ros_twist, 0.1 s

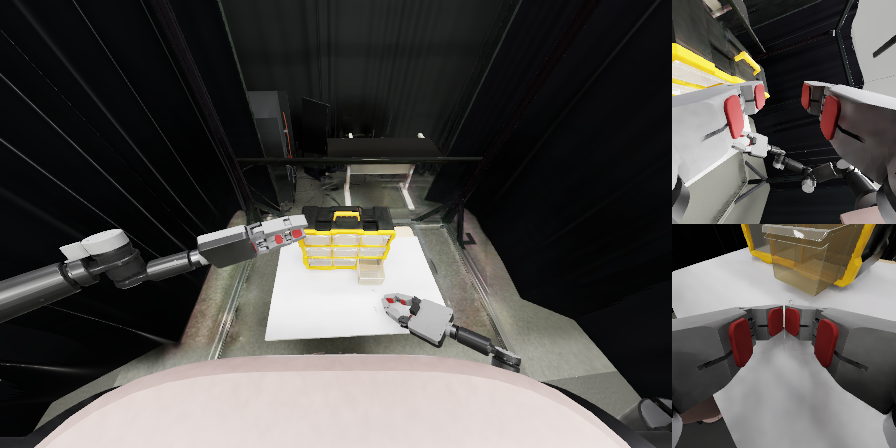R 380 -221 27, 56 65 -52, 71 -70 -10, 9. L 459 98 442, 43 -90 -8, -24 -20 95, 61. Base. Camera 78 -1 890, 66 -1 -75, -1 -100 0

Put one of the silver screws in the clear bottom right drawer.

right_twist: {linear: {x: 0.005, y: -0.021, z: -0.001}, angular: {x: 0.00, y: 0.00, z: 0.00}}
right_gripper: {position: 0.009}
left_twist: {linear: {x: 0.000, y: 0.000, z: 0.000}, angular: {x: 0.00, y: 0.00, z: 0.00}}
left_gripper: {position: 0.060}
cmd_vel: {linear: {x: 0.000, y: 0.000}, angular: {z: 0.00}}
